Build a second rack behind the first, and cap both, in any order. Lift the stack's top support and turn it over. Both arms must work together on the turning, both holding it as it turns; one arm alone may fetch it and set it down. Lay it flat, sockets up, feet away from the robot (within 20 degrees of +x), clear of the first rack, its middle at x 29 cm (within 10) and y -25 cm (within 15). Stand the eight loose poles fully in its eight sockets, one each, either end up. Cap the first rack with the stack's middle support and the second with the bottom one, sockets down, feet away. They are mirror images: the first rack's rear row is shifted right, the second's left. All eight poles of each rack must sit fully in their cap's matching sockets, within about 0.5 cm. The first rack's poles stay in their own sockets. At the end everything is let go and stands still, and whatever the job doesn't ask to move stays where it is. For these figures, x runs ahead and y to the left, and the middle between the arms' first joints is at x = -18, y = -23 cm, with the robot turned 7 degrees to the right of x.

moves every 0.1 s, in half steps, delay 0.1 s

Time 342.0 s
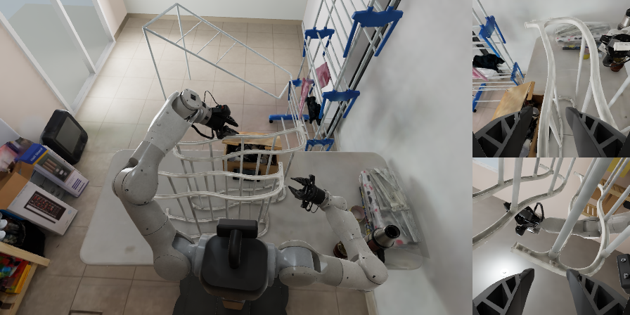C556 R559731376418445513467528410036e620748293 L502702421571569516509513401035e427669339

L494496497
L499504498
hold
hold
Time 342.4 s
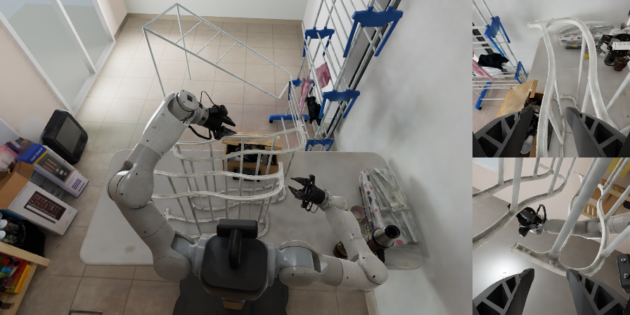C556 R559731376418445513467528410036e620748293 L500701420571568518511514402035e425669336

hold
hold
hold
hold
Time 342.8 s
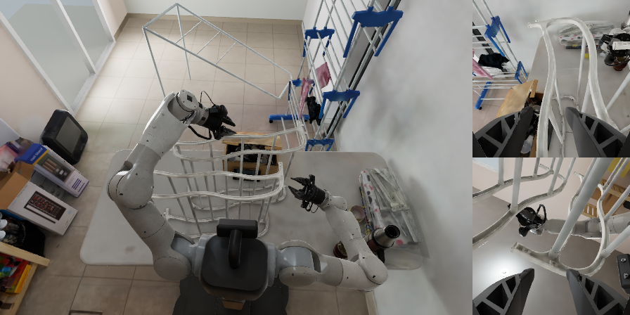C556 R559731376418445513467528410036e620748293 L500701420571568518511514402035e425668336

hold
hold
hold
hold
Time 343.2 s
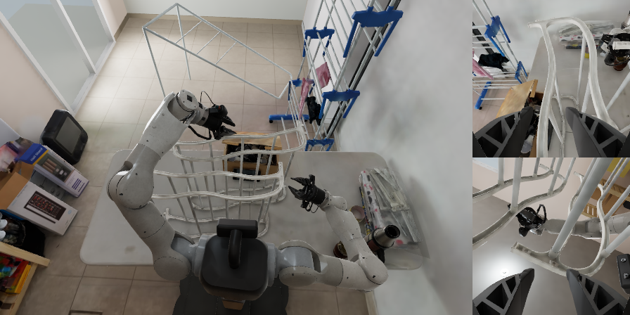C556 R559731376418445513467528410036e620748293 L500701420571569518511514402035e425668336

hold
hold
hold
hold
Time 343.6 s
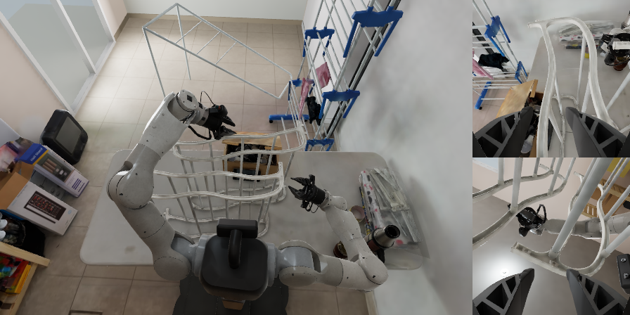C556 R559731376418445513467528410036e620748293 L500701420571569518511514402035e425668336

done
